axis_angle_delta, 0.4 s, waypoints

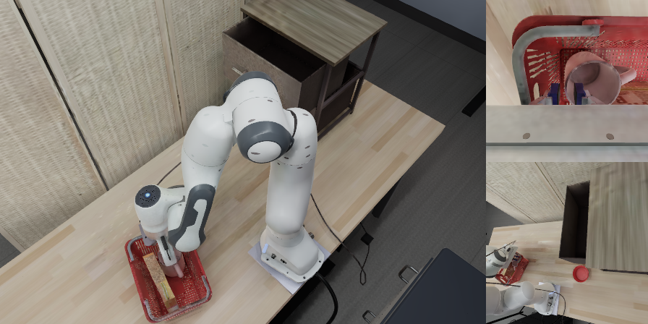R 235 306 109, 0 0 -100, -94 35 0, 19. Camera -330 514 1315, 42 -41 -81, -70 -71 0

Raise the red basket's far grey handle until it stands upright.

position: 2.1 0.0 8.1; rotation: -0.29 -0.44 0.85 1.0; gripper: 5.0
